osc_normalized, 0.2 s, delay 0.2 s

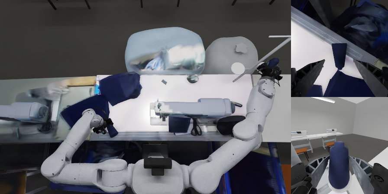R 623 -717 355, 82 -52 -24, -54 -84 -1, 49. L 244 352 113, -15 -18 -97, -55 83 -7, 77. Camera 145 18 1352, 26 5 -97, 1 -100 -5

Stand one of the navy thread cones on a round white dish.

[-0.001, -0.003, -0.017, -0.011, 0.009, -0.003, 0.14, 0.000, 0.000, 0.000, 0.000, 0.000, 0.000, -0.89]
